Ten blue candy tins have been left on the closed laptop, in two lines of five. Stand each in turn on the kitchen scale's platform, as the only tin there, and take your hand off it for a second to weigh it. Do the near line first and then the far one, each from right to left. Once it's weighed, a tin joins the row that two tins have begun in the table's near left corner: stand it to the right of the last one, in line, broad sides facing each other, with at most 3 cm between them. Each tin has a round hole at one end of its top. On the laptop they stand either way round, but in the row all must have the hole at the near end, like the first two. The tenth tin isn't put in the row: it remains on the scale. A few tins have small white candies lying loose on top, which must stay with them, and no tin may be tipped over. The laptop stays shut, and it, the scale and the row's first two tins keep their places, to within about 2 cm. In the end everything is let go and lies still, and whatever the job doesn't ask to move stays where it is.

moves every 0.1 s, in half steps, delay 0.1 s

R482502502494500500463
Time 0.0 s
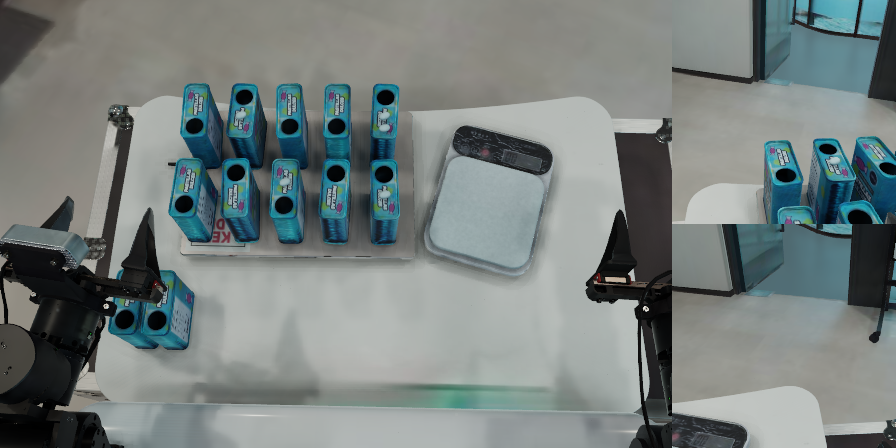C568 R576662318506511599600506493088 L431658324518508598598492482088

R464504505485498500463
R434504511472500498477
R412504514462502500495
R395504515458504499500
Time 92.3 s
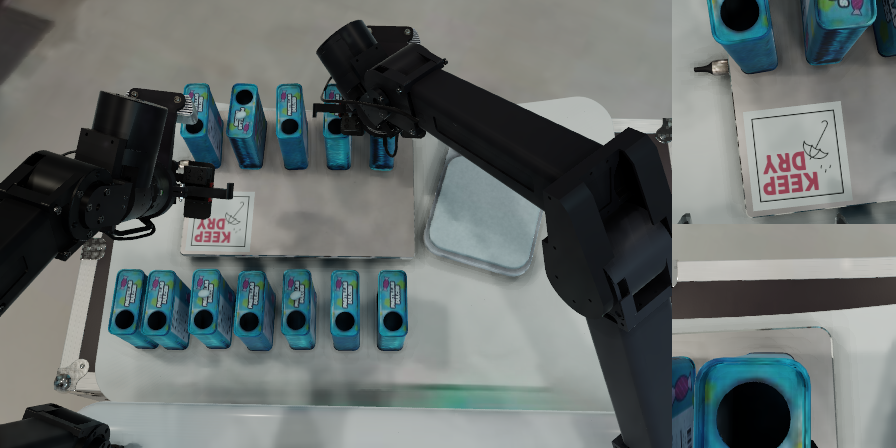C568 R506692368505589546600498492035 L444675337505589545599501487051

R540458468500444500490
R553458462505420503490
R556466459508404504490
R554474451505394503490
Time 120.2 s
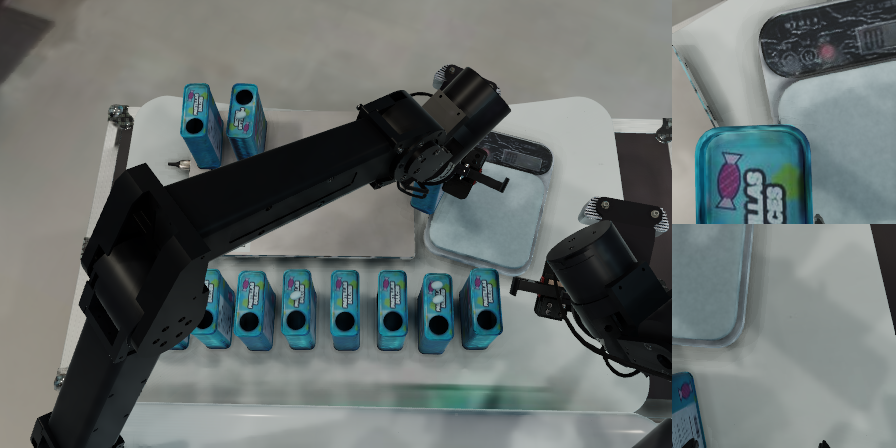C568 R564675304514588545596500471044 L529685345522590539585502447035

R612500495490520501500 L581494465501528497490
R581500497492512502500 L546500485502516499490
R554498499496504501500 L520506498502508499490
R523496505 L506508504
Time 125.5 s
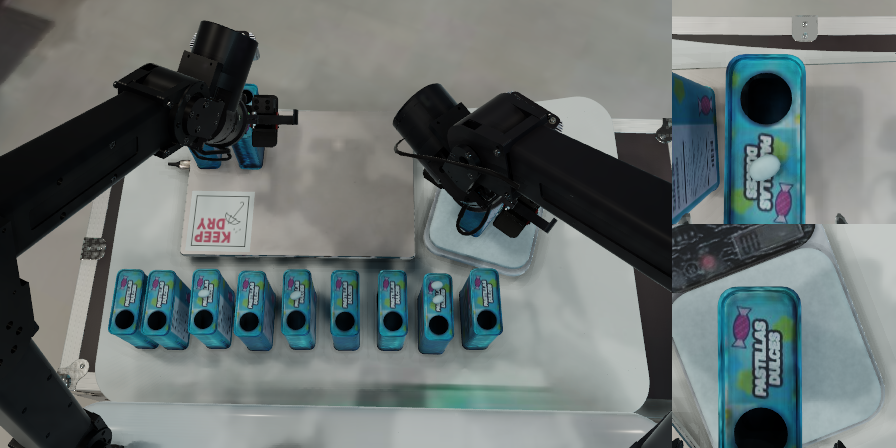C568 R536682336528591532577499436055 L459684362501589545600501496051

R505516509 L502510512502506499500
R504512505 L501508508
R504512505 L500510506
R504514505 L501510508
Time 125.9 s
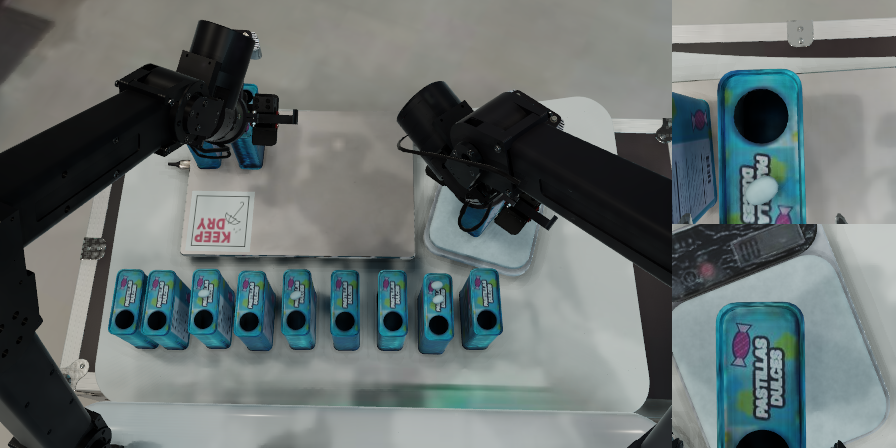C568 R537683337528591532576499436055 L459686364502589546600501493051

R506516506 L501512510
R506516506 L501512510
R504516507 L502508514
R504516505 L502508514
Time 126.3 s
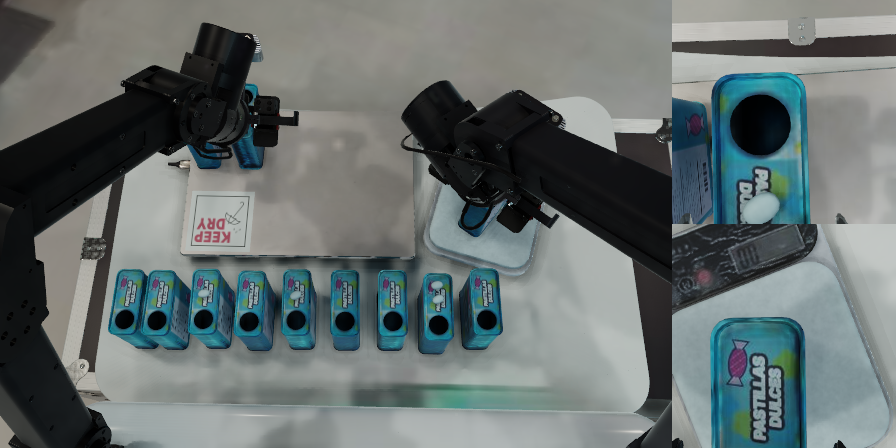C568 R538685339528590532576499435055 L459689365502589545600501493051

R504516505 L502508514
R504516505 L502508514
R504516507 L502508514
R504516507 L502508514
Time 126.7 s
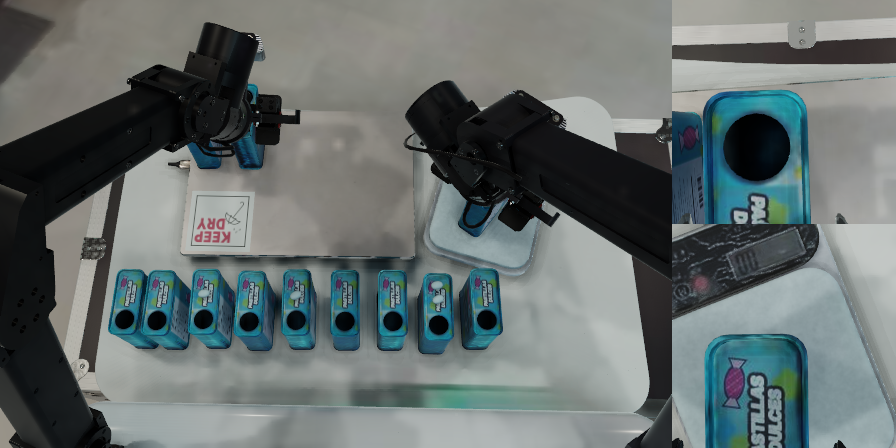C568 R539687340528590532576499435055 L459691367502589545600501493051

R504516505 L502510512
R504516505 L502508514
R501514502 L501504510
R498510501 L502500508
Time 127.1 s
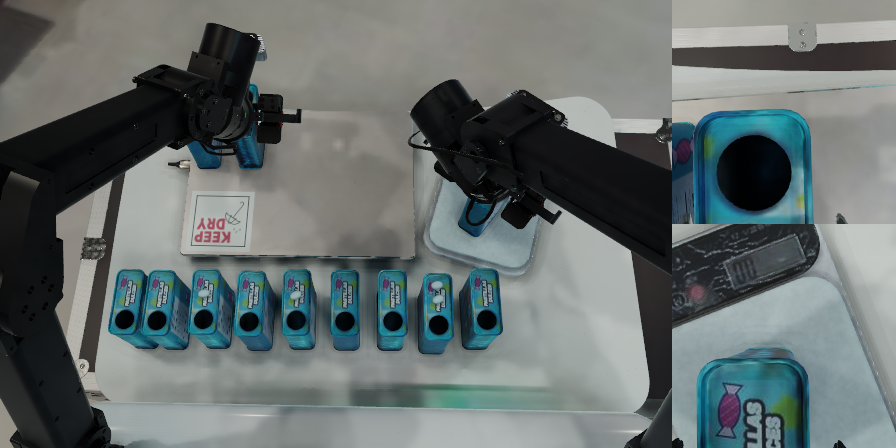C568 R540689341529590532576499435055 L459694368502589545600501493051

R497506499 L501498504
R497506499 L501496504
R497506499 L501496504
R497506499 L501498502
R499504498
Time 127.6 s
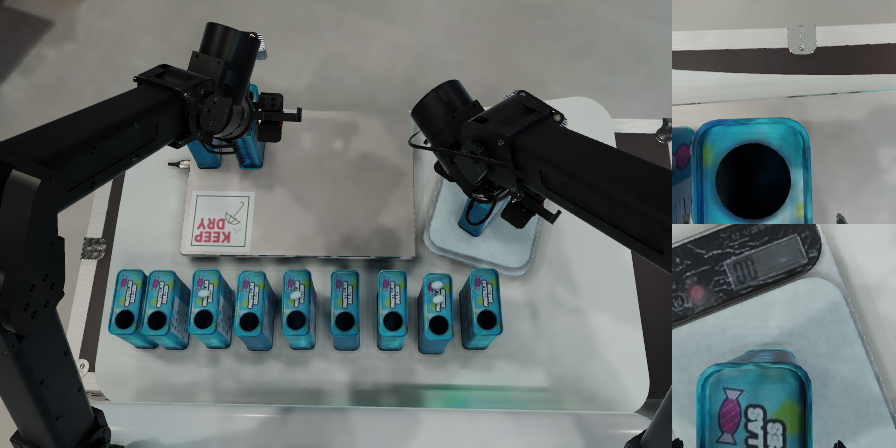C568 R540690341528590532577499436055 L459694369502589545600501493051

R499504498
hold
hold
hold
R499500498500498500468
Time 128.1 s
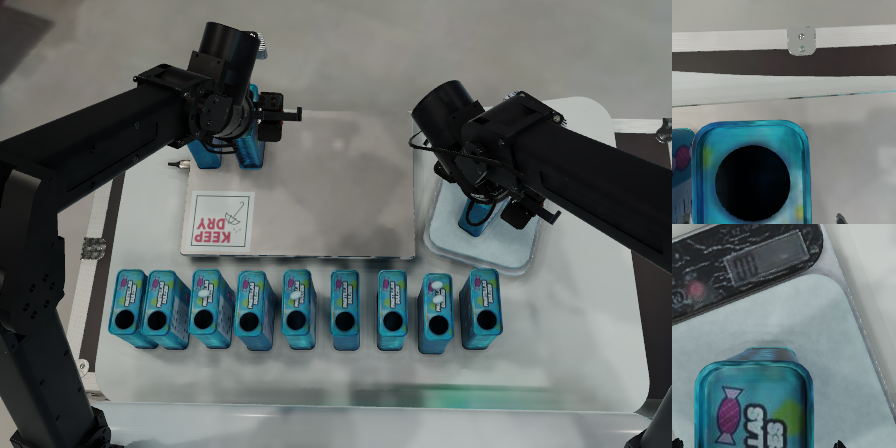C568 R540690341528591532577499436055 L459694369502589546600501493051

R500500500500498500468
R500498500500498500481
R500498500502500499489
R500498500502500499489
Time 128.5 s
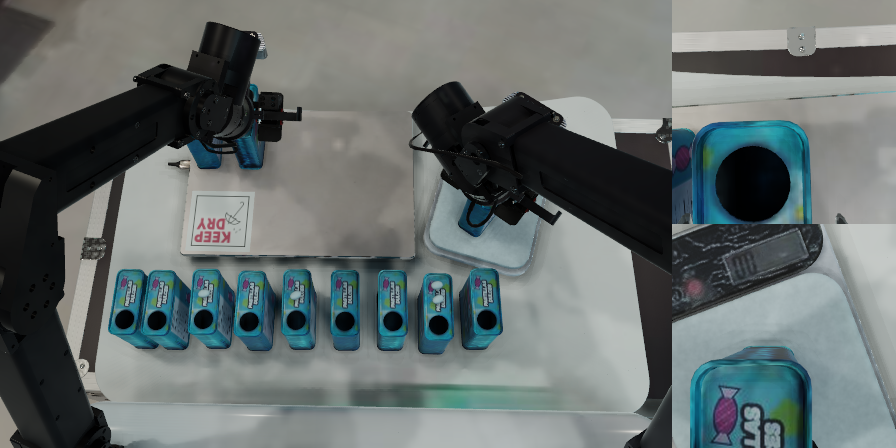C568 R540690341528591532577498437035 L459694369502589546600501493051

R500498500502500499489
R502482499
R503466497500498500490
R526460477500486500490
R547464462502474499490
R565480435501458497490
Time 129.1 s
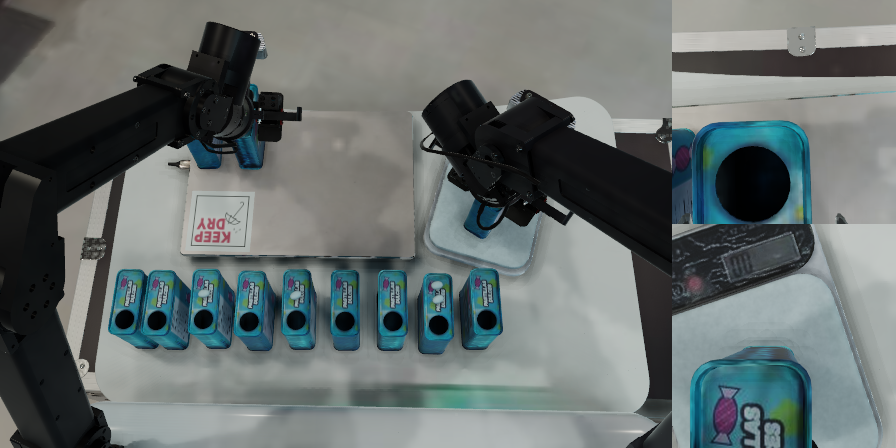C568 R545685336525591533582499443035 L459694369502589546600501493051

R571492420502446499490
R536496404502440499490
R503496400502438499490
R478506404501444502490
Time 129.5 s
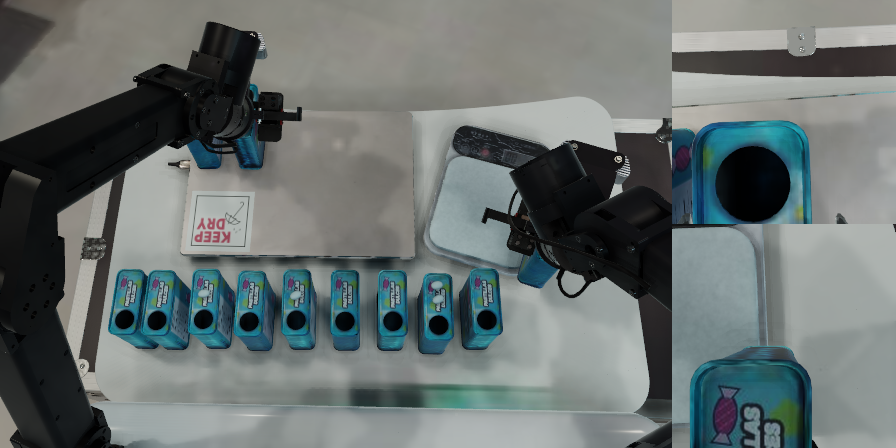C568 R554684319514591539595499469035 L459694369502589546600501493051

R471516409500452500490
R477538440500470500490
R487552473500484500490
R493546498504494501490
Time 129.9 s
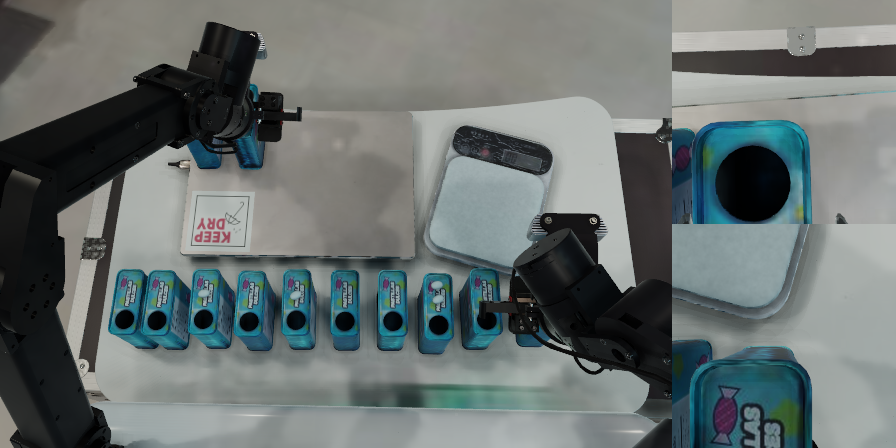C568 R550690303503591540600499496035 L459694369502589546600501493051

R492534507505498503490
R493524511
R495520510
R497516509
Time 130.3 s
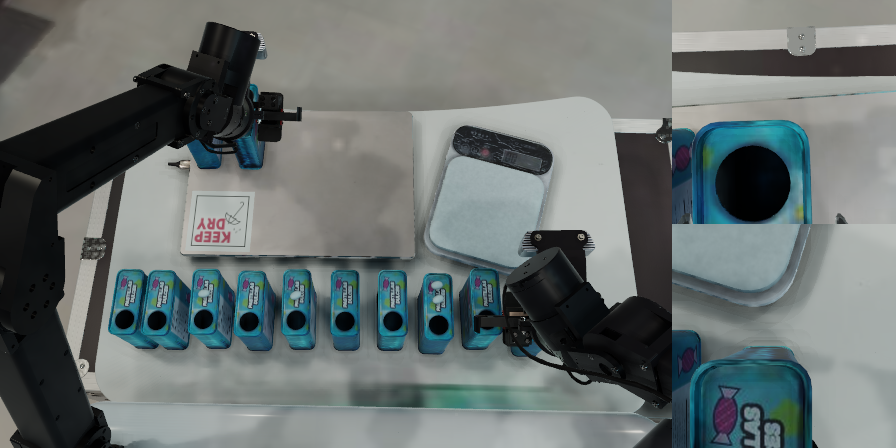C568 R550697302502591541600499498035 L459694369502589546600501493051

R496516508
R496508508
R499506503
R499506498
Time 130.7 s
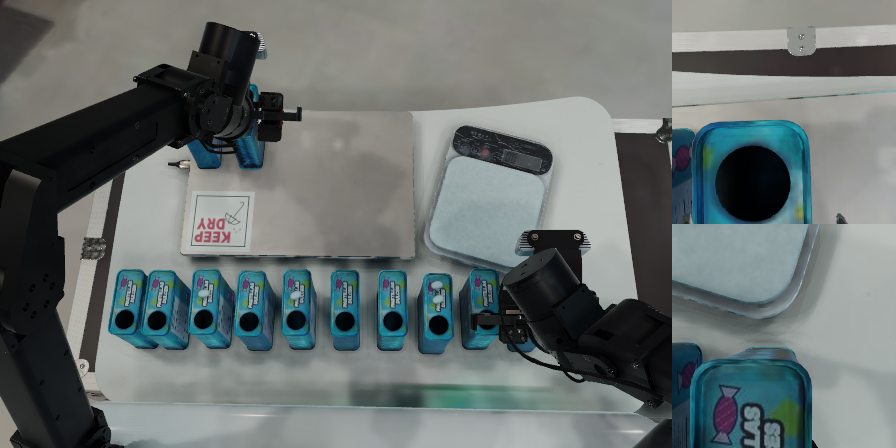C568 R549699304502590543600499498035 L459694369502589546600501493051

R499506498
R499506498
R499506498
R501506496
R501506496
R501506496498500501514 L500500500500500500472
R501506496498500501509 L501500502500500500472
R499504498498500501505 L500500500500500500484
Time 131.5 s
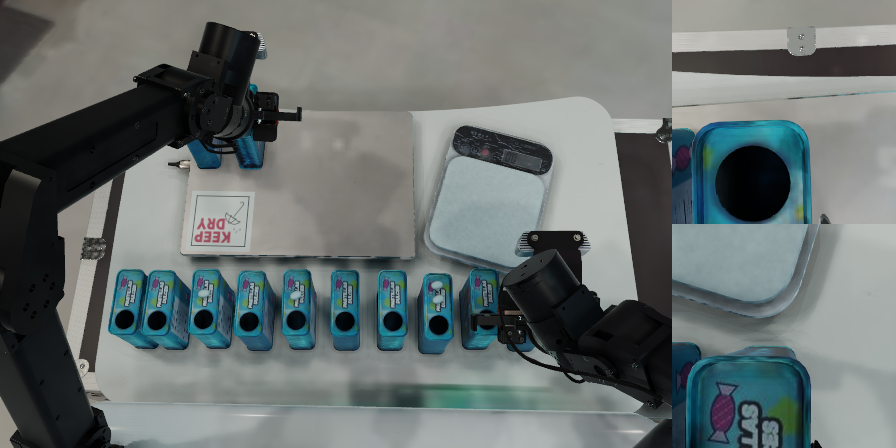C568 R550700303502591542600499498044 L459694369502589546600501493035

L500500500500500500489
R499498503 L500500500500500500489
R499496503 L500500500500500500489
R499478503 L504484499
R499458503 L506468498500502500490
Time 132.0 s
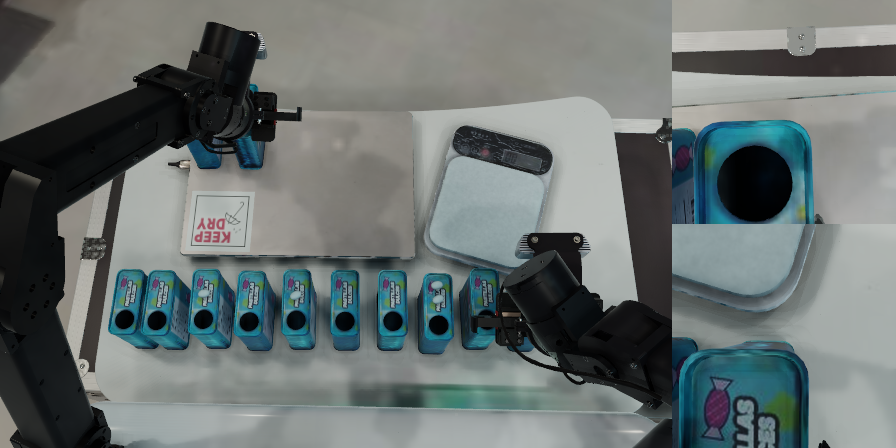C568 R550699303501591542600500498044 L459694369502589545600501493035

R501438497 L534462489500516500490
R504428492 L566460483502530499490
R514436491497488497500 L605468468502548499490
R522452491496476495500 L625476458502558499490
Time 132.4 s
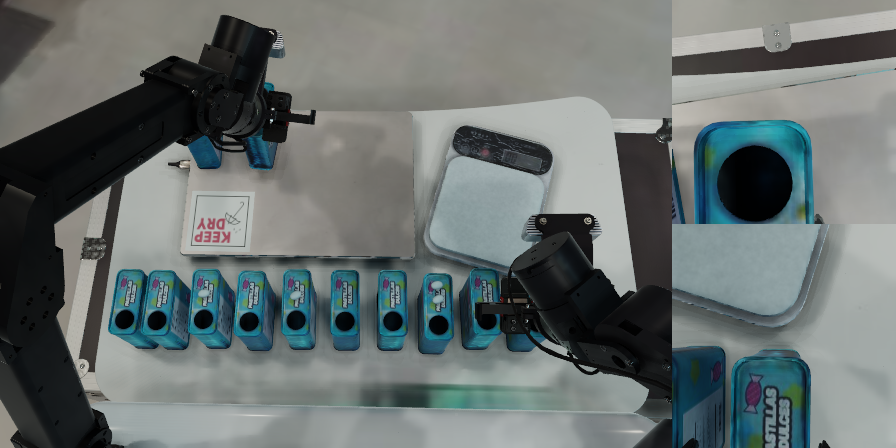C568 R549686305499590544600501499044 L467689366508590544598501480035

R529468491496458495500 L635480454502564499490
R529476493497446497500 L635484454501564497490
R530482495499436496500 L632490453500564500490
R530484495499430496500 L631492451500564500490
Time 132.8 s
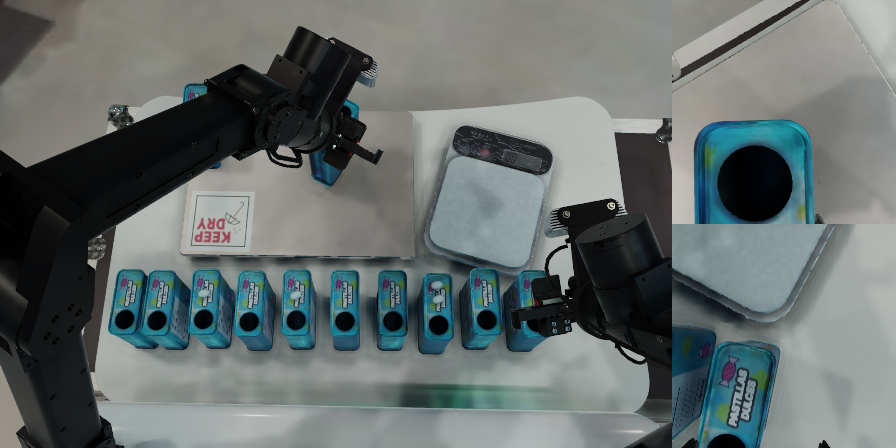C568 R555680304490590542598501521044 L492686357525589537582501443035

R527486493499426498500 L633490451502564499490
R527486493500426500500 L633488449500564500490
R525488492500426500500 L633488449500564500490
R525488492500426500500 L630490447500566500490
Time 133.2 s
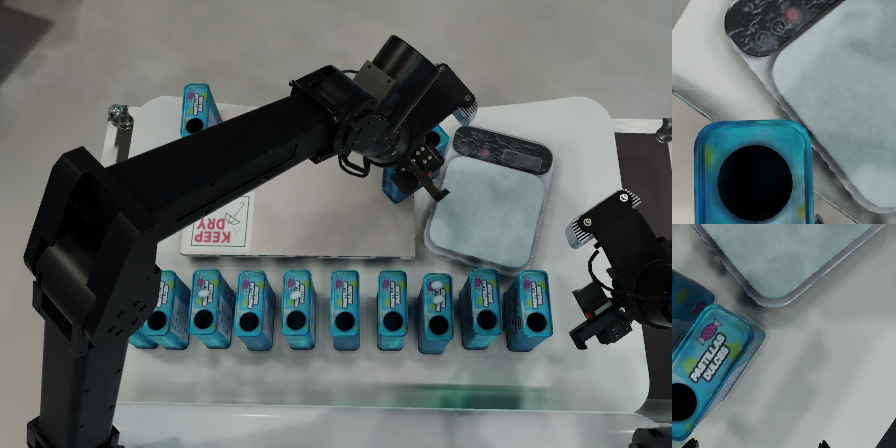C568 R563677304474591533579500562044 L522684348539589523548501412035

R520490491501432502500 L607496453500556500490
R518490490501438504500 L586500460497546499490
R505494490501460504500 L547506476498528501490
R495496491501480504500 L521512487498514501490
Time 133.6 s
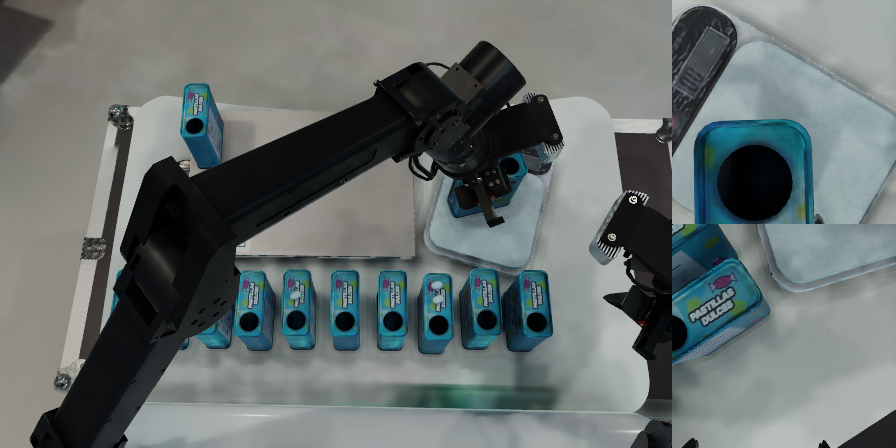C568 R568675304465591522553500585044 L539685341544589510520501402035

R492498494499492504500 L507514496
R492498496 L506512498
R492498496 L506510500
R494498496 L508512499
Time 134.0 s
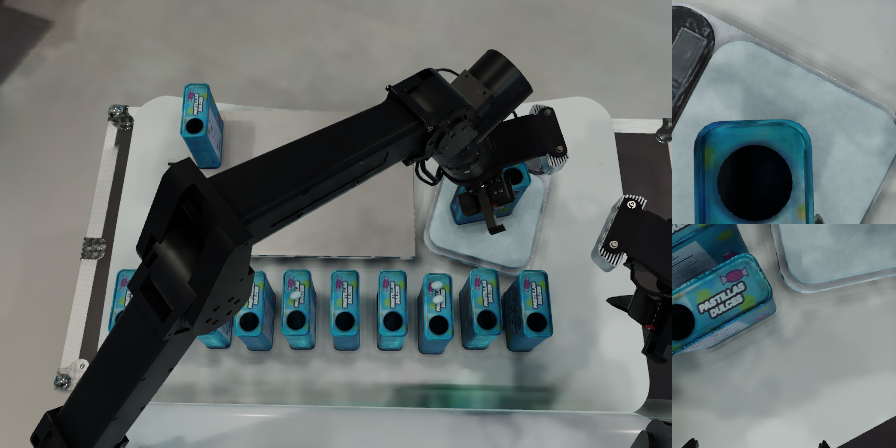C568 R568675303464591521551500586044 L539689340542590508519500402035

R495498497 L509512501
L506514500
L506508500
L501506497
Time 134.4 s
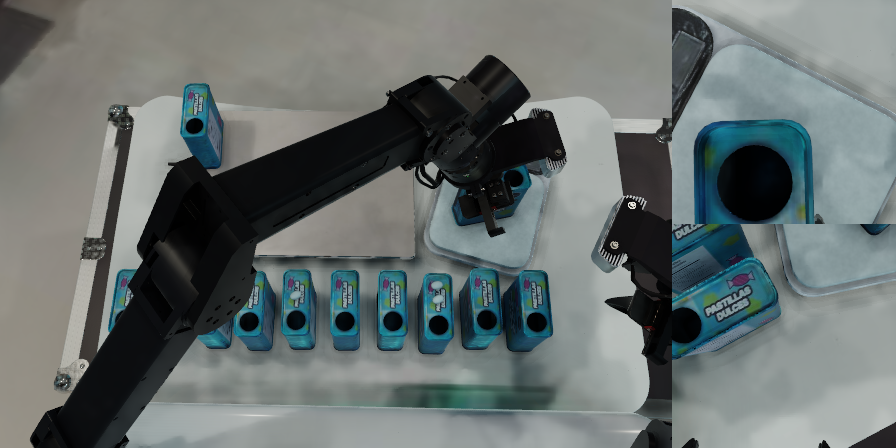C568 R567675303463590521550501586044 L540691341544589509519501402035

L499506496
L499506496
L499506496
L497506497
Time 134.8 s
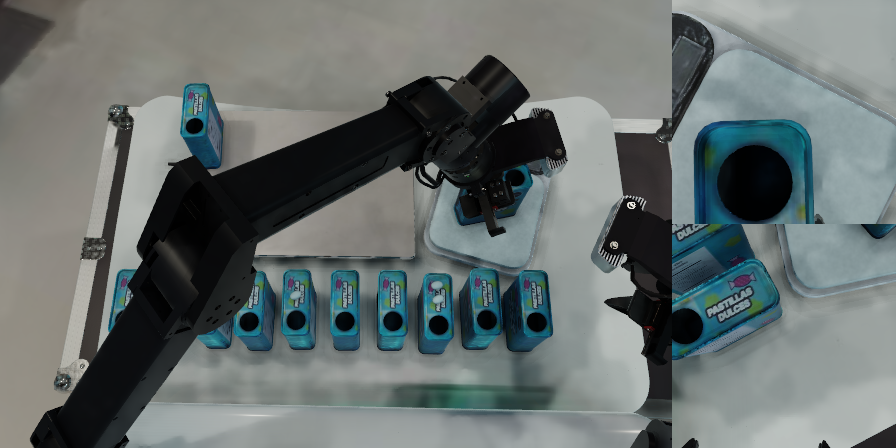C568 R567675303463590521550501586044 L540691341545589509518501402035

L499504496
L499504496
L497504497
L499504496
L499504496
L497504497
L499504496
L499504496
L499502498
L499502498
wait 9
R500500500500500500511 L497502499500500500517
R500500500500500500511 L497502499500500500517
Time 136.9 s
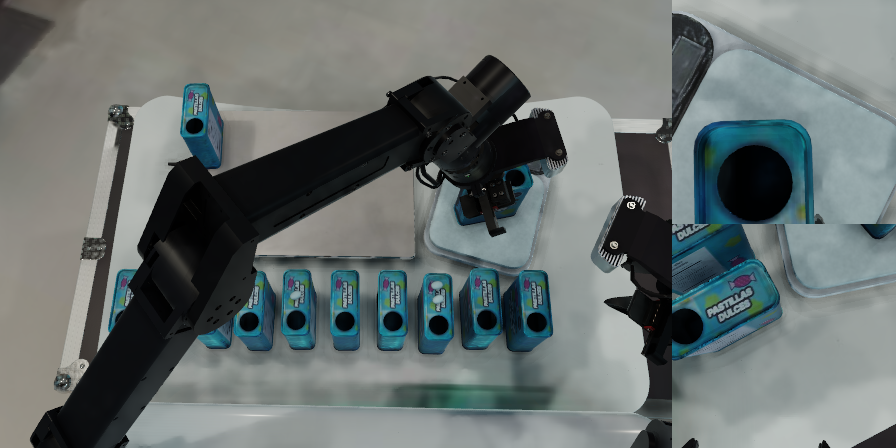C568 R567675303463590521550501586046 L540691340544589508518500402037

R500500500500500500507 L503496503501500497512
L511482513506498492500
L511482513506498492500
L507486510504498494500
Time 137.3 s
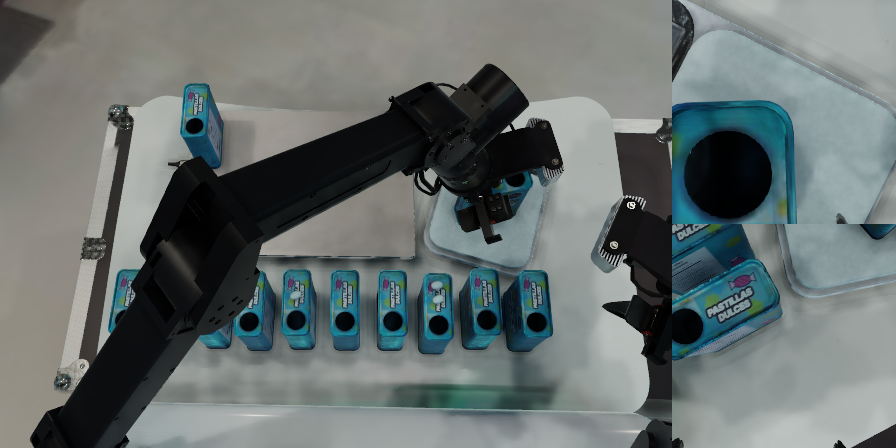C568 R567675303463590521550501586055 L539693339542590507518499402051

L502488508
L490470503
L479452499
R492500520500490500500 L465430495
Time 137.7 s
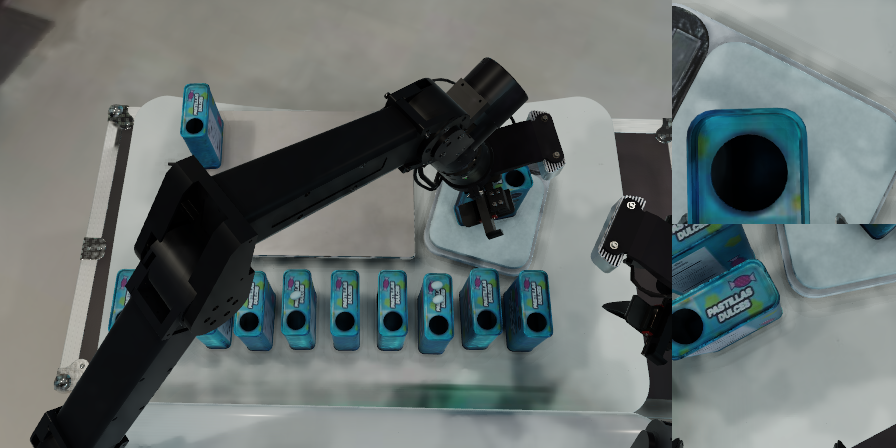C568 R567675303463590521550501586055 L539689340544589509518501402051

R483502537500480500500 L457420491
R465506574502462499500 L439444494496492501500
R452506604504448499500 L427468502496480501500
R443510623506438498500 L399494518496460501500
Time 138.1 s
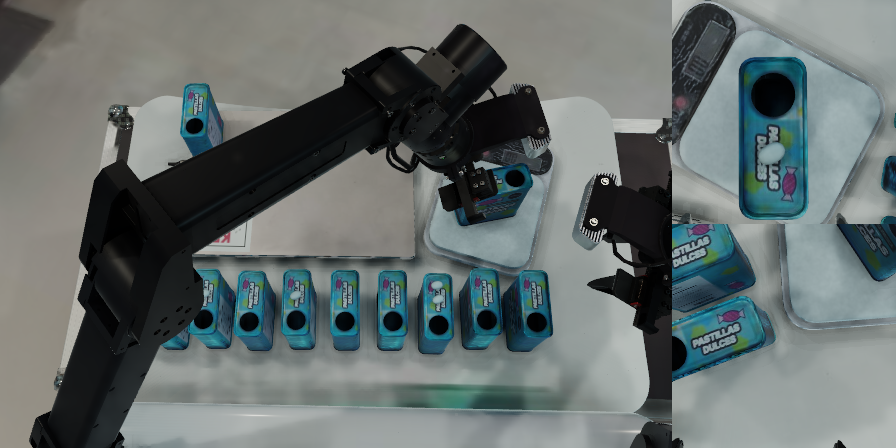C568 R561676316459590510530503595055 L527675339544589511523500403051

R441512624504432499500 L374502532500444500500
R446514606502438499500 L360504543502434499500
R452514585502446499500 L361506545504432499500
R465518547500464500500 L360510543502432499500
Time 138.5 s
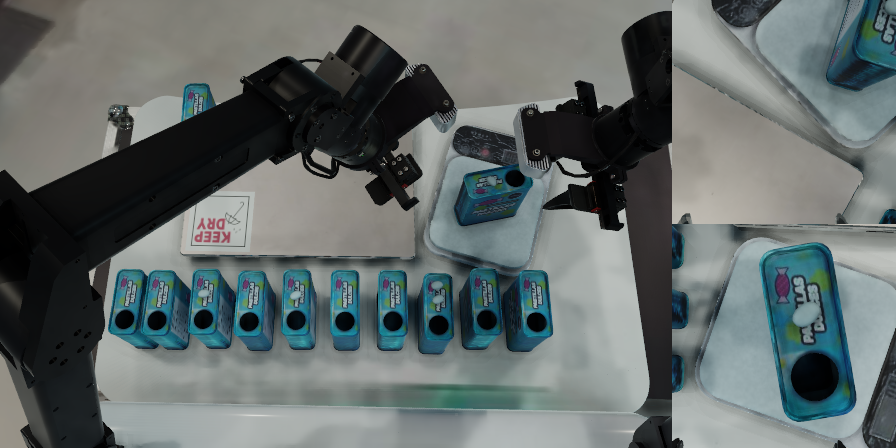C568 R551678337457590497495501600055 L504676344538589524554500416051

R475524519500480500500 L360512541502432499500
R490514501497492499500 L358512542502432499500
R497504499 L356512542503432501500
L356514542500432500500
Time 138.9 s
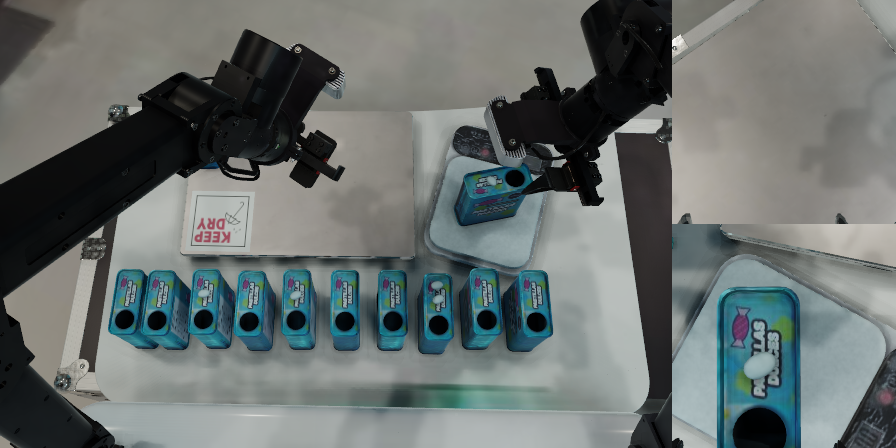C568 R546681342458590491482501598055 L476677351524589539584501446051

L355514540500432500500
L371516535501440502500
L386518532501448502500
L429522527500466500500
